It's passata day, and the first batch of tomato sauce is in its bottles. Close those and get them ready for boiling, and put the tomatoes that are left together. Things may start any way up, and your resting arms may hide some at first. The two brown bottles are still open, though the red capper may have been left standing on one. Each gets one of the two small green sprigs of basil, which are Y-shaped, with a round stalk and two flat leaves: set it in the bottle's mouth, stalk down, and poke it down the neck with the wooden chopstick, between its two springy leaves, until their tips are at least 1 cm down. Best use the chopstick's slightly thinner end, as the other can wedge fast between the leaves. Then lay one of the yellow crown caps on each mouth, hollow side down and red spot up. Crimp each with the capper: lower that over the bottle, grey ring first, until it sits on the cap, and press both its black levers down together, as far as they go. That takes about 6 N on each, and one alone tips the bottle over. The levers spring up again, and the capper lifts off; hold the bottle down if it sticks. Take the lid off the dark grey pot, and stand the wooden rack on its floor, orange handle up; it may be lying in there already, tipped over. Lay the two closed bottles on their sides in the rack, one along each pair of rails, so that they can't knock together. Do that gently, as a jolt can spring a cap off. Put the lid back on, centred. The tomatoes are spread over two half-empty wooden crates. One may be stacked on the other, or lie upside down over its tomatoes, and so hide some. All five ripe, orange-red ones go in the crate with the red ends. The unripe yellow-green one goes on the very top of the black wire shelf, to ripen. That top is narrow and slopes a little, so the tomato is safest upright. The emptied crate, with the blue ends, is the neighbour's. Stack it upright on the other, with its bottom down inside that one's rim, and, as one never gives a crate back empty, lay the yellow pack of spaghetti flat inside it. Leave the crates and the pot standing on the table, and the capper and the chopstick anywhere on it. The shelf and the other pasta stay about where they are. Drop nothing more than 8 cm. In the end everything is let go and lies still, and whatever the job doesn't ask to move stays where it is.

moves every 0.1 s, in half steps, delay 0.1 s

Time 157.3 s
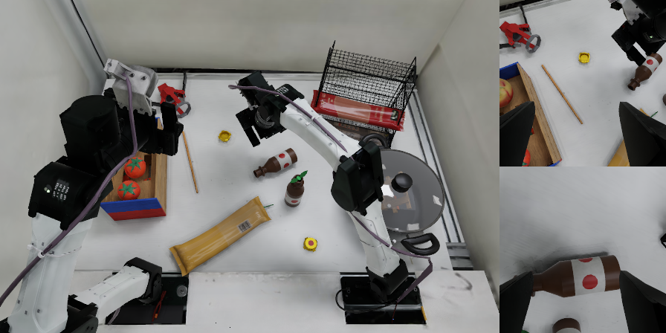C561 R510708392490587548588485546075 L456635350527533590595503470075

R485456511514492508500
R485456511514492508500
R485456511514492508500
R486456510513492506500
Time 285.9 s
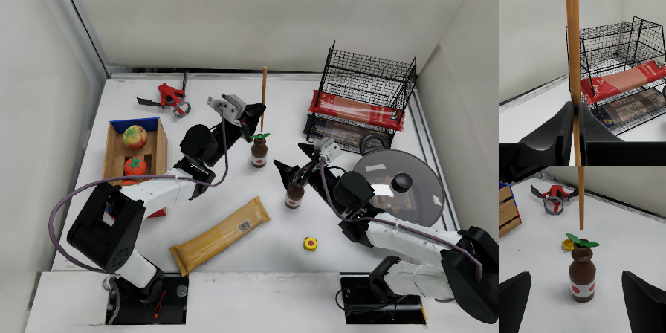C561 R522682359438488578578501562079 L507665384563474573576501434006

L494514501
L494516501
L493522500
L493530500
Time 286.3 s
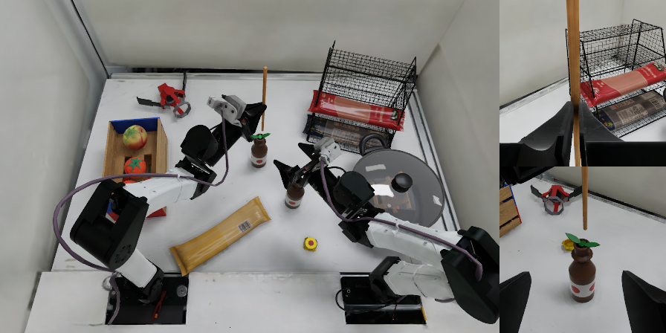C561 R522682359438488578578501562079 L508665385563471572575501434006

L493530500
L492532497
L492532497
L492532497495500504495
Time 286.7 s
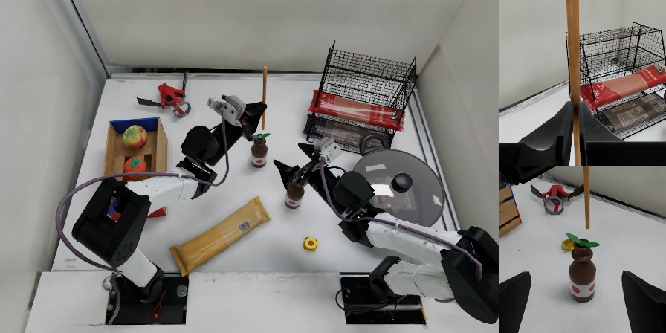C561 R522682359438488578578501562079 L508665385563470572575501434006

L492532497495500504495
L492532497495500504495
L492532497494502505495
L494532498494502505495
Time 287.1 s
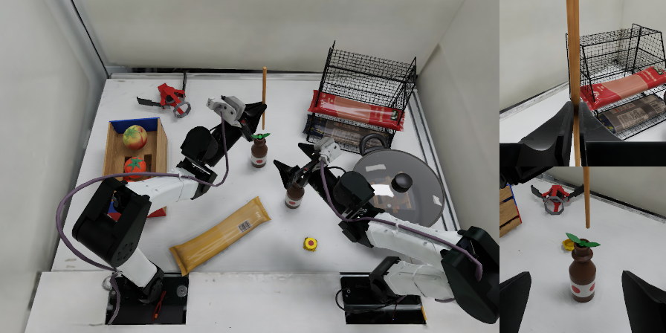C561 R522682359438488578578501562079 L508664385563469571575501434006

L493534500494502505495
L493534500494500505495
L493534500494500505495
L492532497494500505495
L491532499494500505495
L491532499494500505495
L492530497494500505495
L492532497494500505495
L491532499494500505495
L492532497494500505495
L492532497494500505495
L492532497494500505495
L492532497494502505495
L492530497494502505495
L493526500494500505495
L493520500
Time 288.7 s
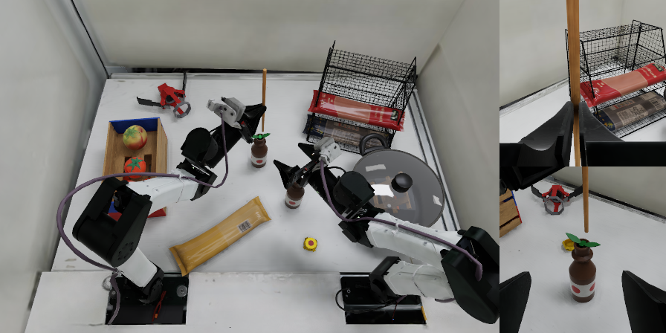C561 R522682359438488578578501562079 L508666385563470572575501434006

L493520500
L496520499
L493520500
L493520500
L493520500
L496524499
L496530499
L496532499
L496534499
